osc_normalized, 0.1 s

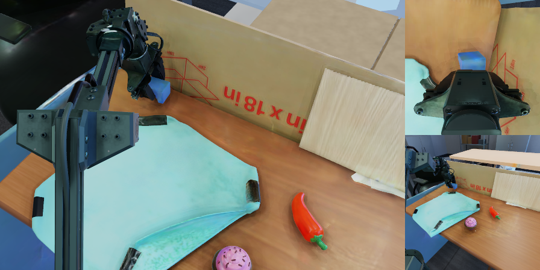R 433 237 35, 26 0 -97, 95 16 26, 33. Camera 3 -141 569, 54 35 -76, 54 -84 0

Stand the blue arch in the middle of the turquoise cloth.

[0.002, -0.008, 0.016, 0.005, -0.008, 0.002, 0.14]
